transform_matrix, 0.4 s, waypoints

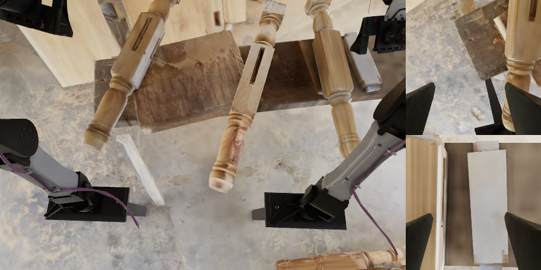R 497 -512 102, 64 14 -76, 17 -98 -3, 87. L 365 341 311, 50 -15 -85, -27 -96 1, 87. Camera -44 -12 815, 30 0 -95, 3 -100 1
right matrix: 0.749 0.171 0.640 0.497 0.108 -0.985 0.137 -0.512 0.653 -0.034 -0.756 0.102; gripper: 0.087
left matrix: 0.818 -0.275 0.505 0.365 -0.231 -0.961 -0.149 0.341 0.526 0.005 -0.850 0.311; gripper: 0.087

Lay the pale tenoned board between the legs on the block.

right matrix: 0.703 0.206 0.680 0.500 0.136 -0.978 0.156 -0.529 0.698 -0.017 -0.716 0.098
left matrix: 0.818 -0.276 0.505 0.365 -0.231 -0.961 -0.151 0.341 0.527 0.007 -0.850 0.311
